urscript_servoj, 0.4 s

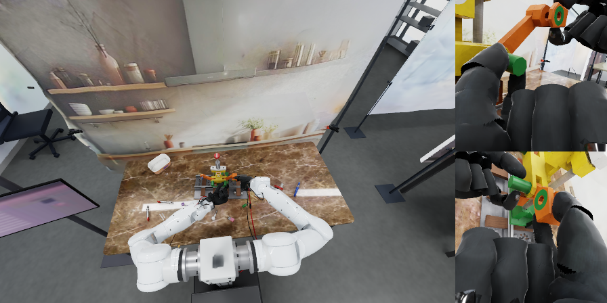R joints -67 -37 58 -122 116 37 -64, 458 -123 259, 77 64 -2, -4 9 100, 16, tips 14 -130 204, 18 -155 187, -24 -127 100, -12 -128 91, 9 -120 81. L joints 60 -56 -21 -93 -139 3 4, 463 -52 196, 83 -33 45, -7 -86 -50, 14, tips -16 131 200, -10 147 189, -28 125 101, -16 123 93, 2 118 87. Camera -116 -40 1262, 62 -4 -79, -9 -100 -2
servoj([-1.1639, -0.6448, 1.0049, -2.1251, 2.0205, 0.6525, -1.1213]) # right
rq_move(213) # right
set_thumb([0.014, -0.130, 0.204]) # right
set_index([0.018, -0.155, 0.187]) # right
set_middle([-0.024, -0.127, 0.100]) # right
set_ring([-0.012, -0.128, 0.091]) # right
set_little([0.009, -0.120, 0.081]) # right
servoj([1.0550, -0.9789, -0.3688, -1.6284, -2.4211, 0.0453, 0.0663]) # left
rq_move(220) # left
set_thumb([-0.016, 0.131, 0.200]) # left
set_index([-0.010, 0.147, 0.189]) # left
set_middle([-0.028, 0.125, 0.101]) # left
set_ring([-0.016, 0.123, 0.093]) # left
set_little([0.002, 0.118, 0.087]) # left

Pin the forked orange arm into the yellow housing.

servoj([-1.1639, -0.6448, 1.0060, -2.1238, 2.0204, 0.6524, -1.1220]) # right
rq_move(255) # right
servoj([1.0515, -0.9832, -0.3691, -1.6210, -2.4225, 0.0523, 0.0674]) # left
rq_move(255) # left
set_thumb([-0.017, 0.132, 0.200]) # left
